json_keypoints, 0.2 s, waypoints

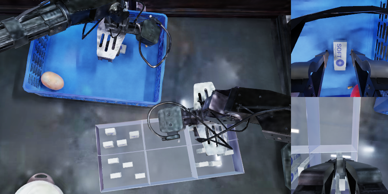R 100 -150 60, -1 12 -99, 99 12 1, 8. L 322 55 18, 0 0 -100, 98 -19 0, 38. Camera 1 0 729, 24 -4 -97, -1 -100 4
{"right": {"points": [100.7, -164.8, 179.1, 86.0, -151.5, 59.9, 113.3, -148.2, 60.1]}, "left": {"points": [322.4, 54.7, 137.9, 350.9, 49.1, 17.9, 293.5, 60.5, 18.0]}}

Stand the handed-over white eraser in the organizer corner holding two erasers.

{"right": {"points": [100.7, -164.8, 179.1, 89.7, -151.1, 60.0, 109.6, -148.7, 60.1]}, "left": {"points": [322.6, 55.0, 137.8, 349.2, 49.8, 17.8, 295.7, 60.4, 17.9]}}
